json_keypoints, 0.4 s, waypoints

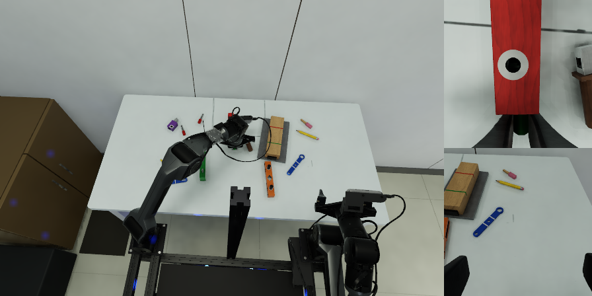R 108 -328 235, 81 -12 -57, -8 -99 10, 100. L 389 -3 31, 13 0 -99, 9 -100 1, 12. Camera -179 21 1016, 49 3 -87, 4 -100 -1
{"right": {"points": [10.0, -313.0, 303.4, 112.5, -268.4, 229.3, 102.7, -387.2, 241.0]}, "left": {"points": [374.5, -3.3, 149.6, 391.0, -18.9, 30.6, 388.0, 13.4, 30.4]}}

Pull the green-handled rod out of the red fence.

{"right": {"points": [10.0, -313.0, 303.4, 112.5, -268.4, 229.3, 102.7, -387.2, 241.1]}, "left": {"points": [354.6, -6.1, 148.6, 370.5, -15.6, 29.6, 368.7, 4.3, 29.5]}}
